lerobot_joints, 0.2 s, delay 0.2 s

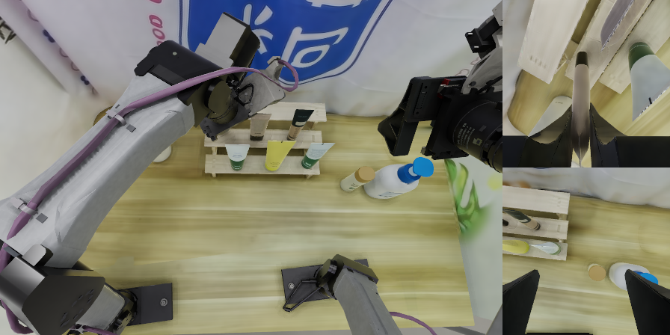R joints -30 63 85 -66 -22 -20, 244 -306 325, 77 0 -63, 1 -100 1, 87. L joints -38 108 102 -62 -1 33, 343 -7 176, 31 -22 -92, -91 -36 -21, 12. Camera 85 -20 663, 31 -9 -95, -11 -99 6
{"right_j1.pos": -29.5, "right_j2.pos": 62.7, "right_j3.pos": 85.4, "right_j4.pos": -66.0, "right_j5.pos": -22.3, "right_j6.pos": -20.3, "right_grip.pos": 100, "left_j1.pos": -38.0, "left_j2.pos": 108.1, "left_j3.pos": 102.0, "left_j4.pos": -61.7, "left_j5.pos": -0.7, "left_j6.pos": 32.6, "left_grip.pos": 14}

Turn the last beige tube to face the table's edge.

{"right_j1.pos": -29.5, "right_j2.pos": 62.7, "right_j3.pos": 85.4, "right_j4.pos": -66.0, "right_j5.pos": -22.3, "right_j6.pos": -20.3, "right_grip.pos": 100, "left_j1.pos": -38.4, "left_j2.pos": 83.8, "left_j3.pos": 67.6, "left_j4.pos": -31.8, "left_j5.pos": -11.1, "left_j6.pos": -18.7, "left_grip.pos": 0}
